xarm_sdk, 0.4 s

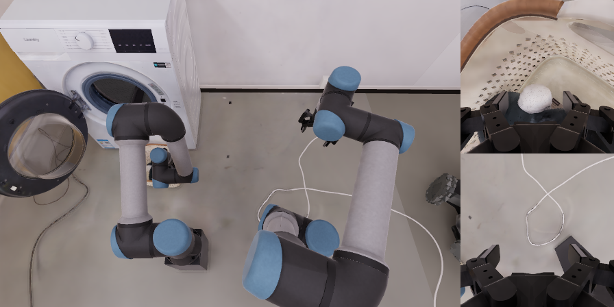R 334 -246 620, 2 -1 -100, -66 -75 0, 85. L 502 414 96, 37 3 -93, -81 -48 -34, 68. Camera -153 42 1373, 48 2 -87, 1 -100 -1
right.set_servo_cartesian([334.4, -246.3, 619.6, -179.8, -1.0, -41.1])
right.set_gripper_position(849)
left.set_servo_cartesian([501.9, 413.5, 96.3, -160.0, -8.5, -62.7])
left.set_gripper_position(680)

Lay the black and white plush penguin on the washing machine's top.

right.set_servo_cartesian([334.4, -246.3, 619.5, -179.8, -1.0, -41.1])
left.set_servo_cartesian([506.7, 414.8, 87.2, -159.7, -8.6, -62.8])
